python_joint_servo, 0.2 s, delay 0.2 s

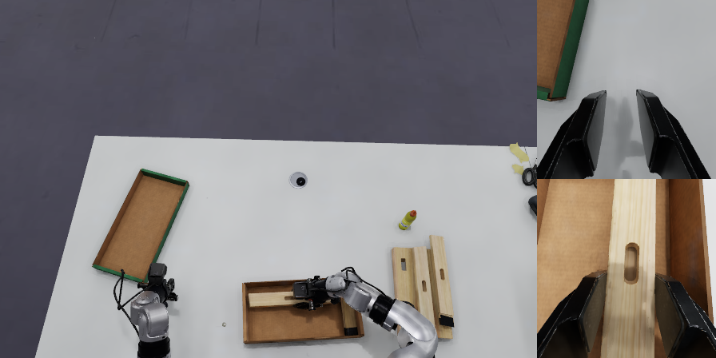R joints -48 -49 65 -8 33 29 41, 241 -14 37, -4 64 -76, 100 5 -1, 34. L joints -9 49 18 -11 -8 84 -42, 278 324 68, 54 -3 -84, -5 -100 0, 24. Camera 42 37 1137, 45 2 -89, 1 -100 -2
right.servo_j([-0.840, -0.849, 1.127, -0.135, 0.576, 0.506, 0.707])
right.gripper.move(0.034)
left.servo_j([-0.155, 0.855, 0.306, -0.201, -0.146, 1.459, -0.729])
left.gripper.move(0.024)

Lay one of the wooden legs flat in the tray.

right.servo_j([-0.809, -0.826, 1.153, -0.076, 0.536, 0.449, 0.699])
right.gripper.move(0.000)
